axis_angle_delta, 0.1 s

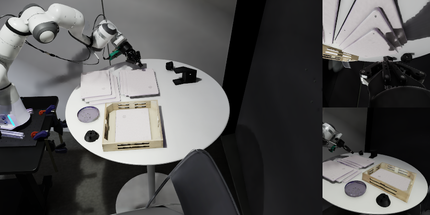R 704 295 77, 66 -44 -61, 51 86 -6, 2. Camera 828 -1202 1006, 0 76 -65, 100 0 0

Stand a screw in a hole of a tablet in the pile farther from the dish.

position: 3.1 2.6 0.5; rotation: -0.42 -0.48 -0.77 7.1; gripper: 0.1
